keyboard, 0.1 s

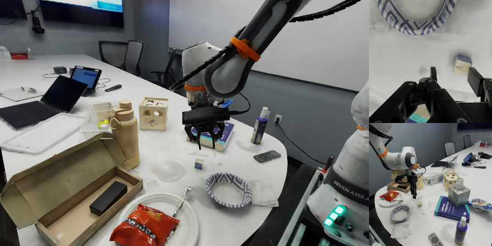R 108 367 556, 22 97 0, -97 22 7, 47. Camera 489, 3 45 89, 100 -7 0

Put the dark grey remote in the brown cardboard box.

> d26 f4 w9 k1 e5 z9
